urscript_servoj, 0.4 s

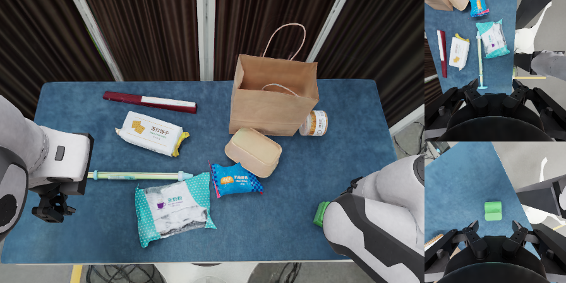R joints -4 -18 -16 -169 -7 150 61, 313 -344 126, 0 3 -100, -87 49 1, 82. L joints 0 -41 0 -154 1 112 45, 328 252 316, 0 2 -100, -100 1 0, 85. Camera 190 -12 869, 39 -1 -92, 0 -100 1
servoj([-0.0683, -0.3216, -0.2836, -2.9418, -0.1172, 2.6219, 1.0670]) # right
rq_move(8) # right
servoj([-0.0015, -0.7199, -0.0012, -2.6825, 0.0149, 1.9627, 0.7911]) # left
rq_move(0) # left

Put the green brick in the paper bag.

servoj([-0.0861, -0.2637, -0.2819, -2.9397, -0.1619, 2.6816, 1.0484]) # right
